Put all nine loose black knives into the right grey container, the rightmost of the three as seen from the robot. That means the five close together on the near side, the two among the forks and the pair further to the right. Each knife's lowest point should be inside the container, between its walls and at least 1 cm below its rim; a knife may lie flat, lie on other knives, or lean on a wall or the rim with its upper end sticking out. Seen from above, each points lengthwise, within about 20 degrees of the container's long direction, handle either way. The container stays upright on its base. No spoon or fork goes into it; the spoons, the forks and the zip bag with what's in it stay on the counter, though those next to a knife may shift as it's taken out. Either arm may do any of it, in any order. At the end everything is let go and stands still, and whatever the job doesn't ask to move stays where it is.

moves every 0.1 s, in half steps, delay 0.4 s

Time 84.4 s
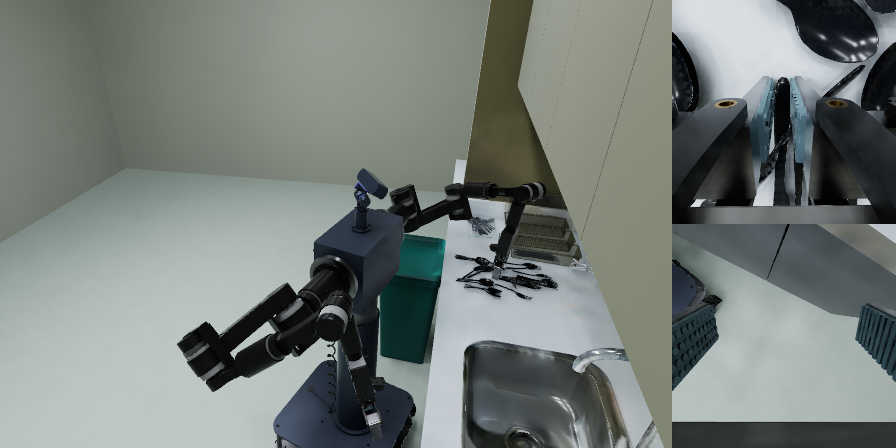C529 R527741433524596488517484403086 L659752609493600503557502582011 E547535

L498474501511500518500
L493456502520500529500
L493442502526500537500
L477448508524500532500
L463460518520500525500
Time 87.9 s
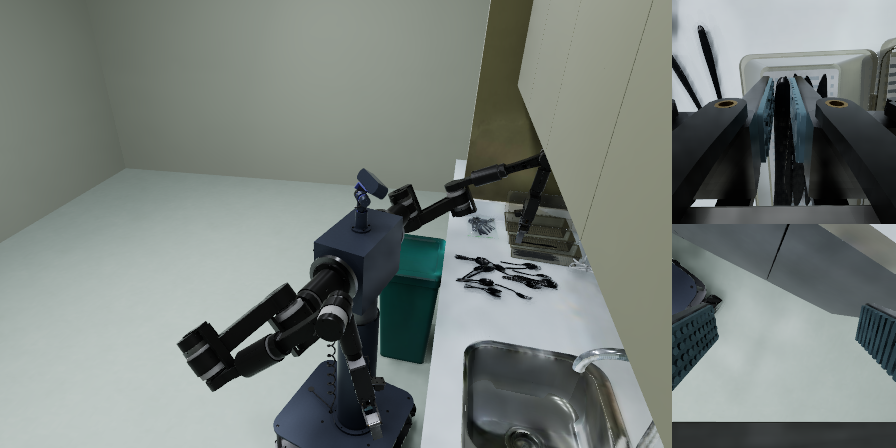C529 R527741433524596488517484403086 L695738650492600503533499595011 E547535

L500508500500500500512
L500502500500500500509
hold
hold
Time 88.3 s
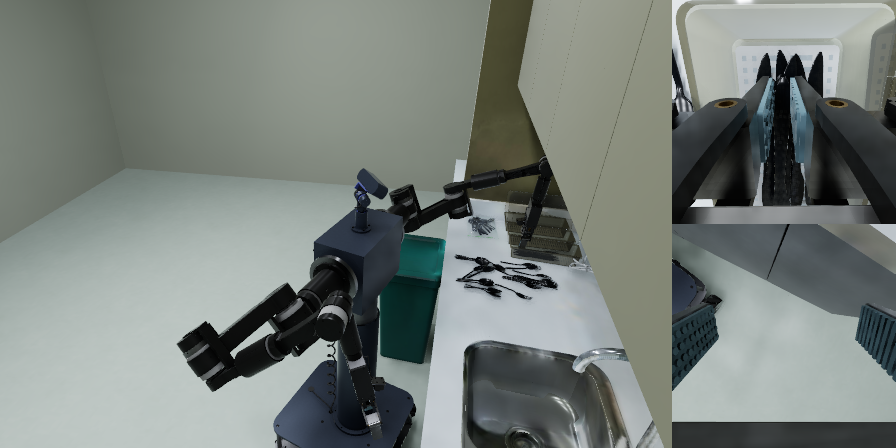C529 R527741433524596488517484403086 L697747651493600503532499595013 E547535

hold
L500488500
L500478500
L501450498
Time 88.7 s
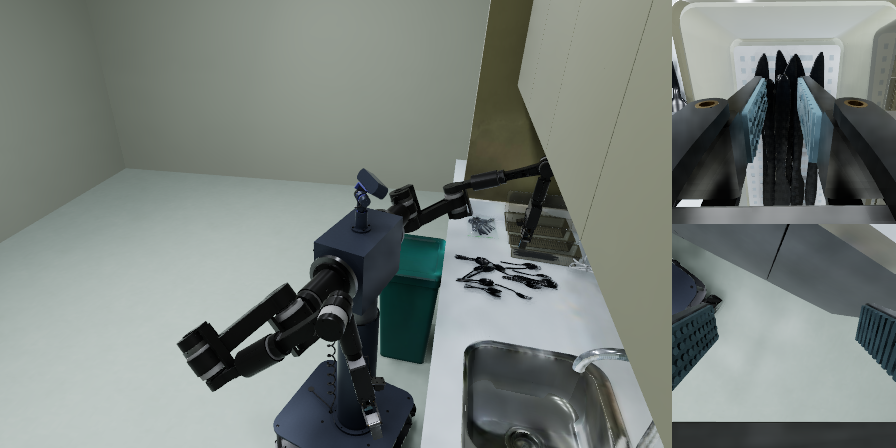C529 R527741433524596488517484403086 L697747651493600503532500595021 E547535

L503426497
L508418488498500493521
L512420481496500486521
L511444484495500488515
L507468490498500493500
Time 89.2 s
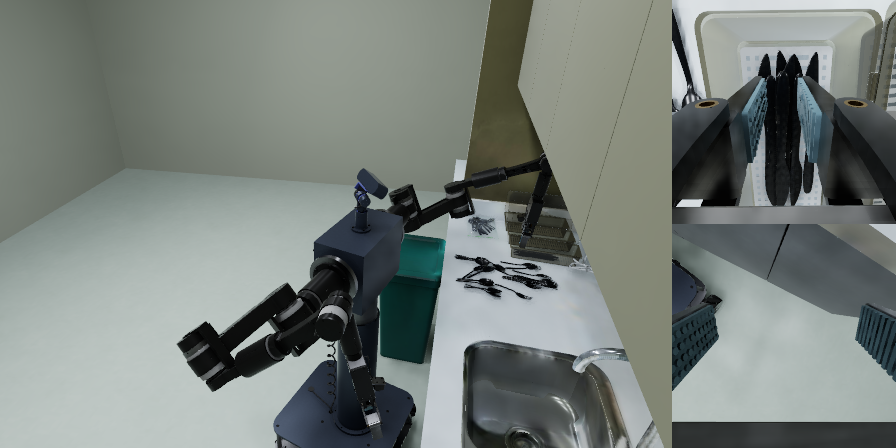C529 R527741433524596488517484403086 L698737651493600503532500595021 E547535

L504486495
L502496499
L500500500
hold
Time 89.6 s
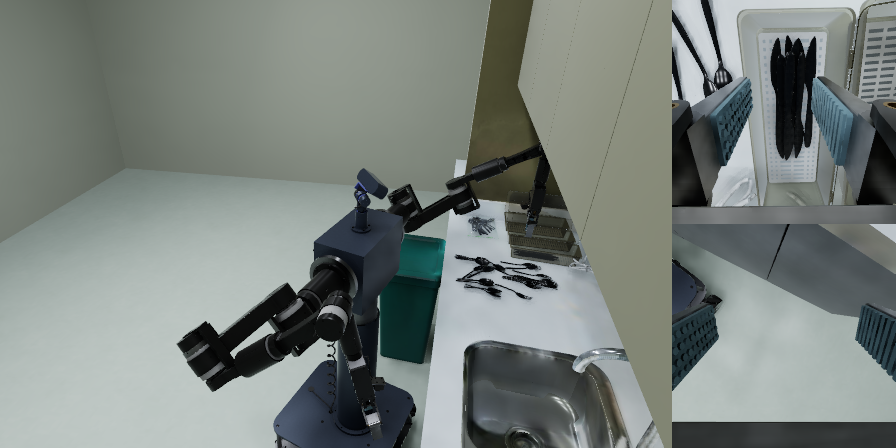C529 R527741433524596488517484403086 L700725648500600500532500595041 E547535

hold
hold
hold
hold
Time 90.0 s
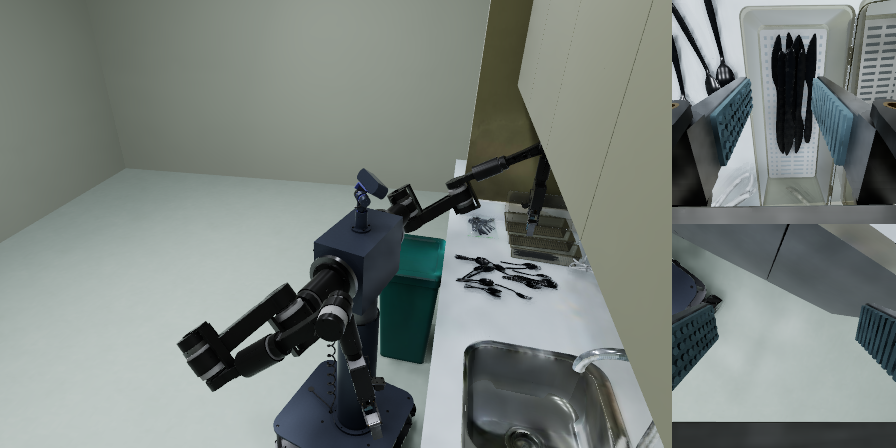C529 R527741433524596488517484403086 L700725648501600500532500595041 E547535

hold
hold
hold
hold
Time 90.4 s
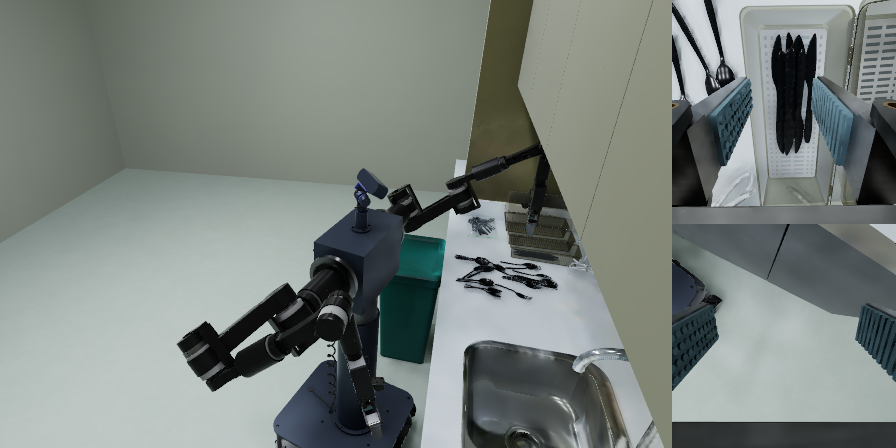C529 R527741433524596488517484403086 L700725648501600500532500595041 E547535

hold
hold
hold
hold
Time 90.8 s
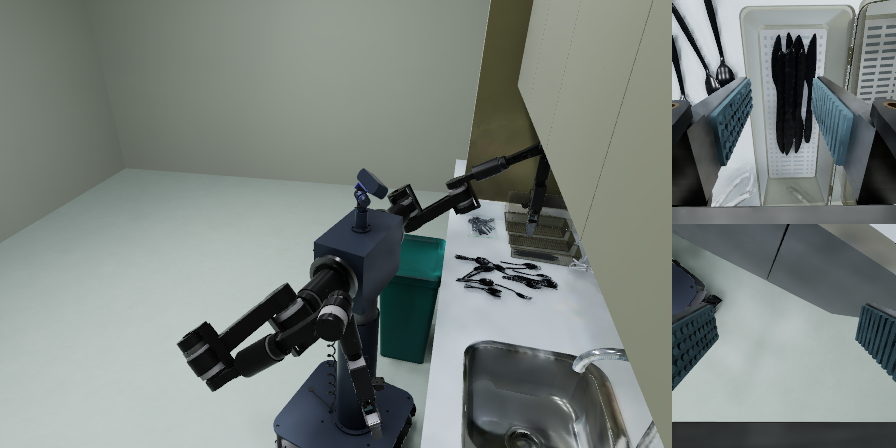C529 R527741433524596488517484403086 L700725648501600500532500595041 E547535

done
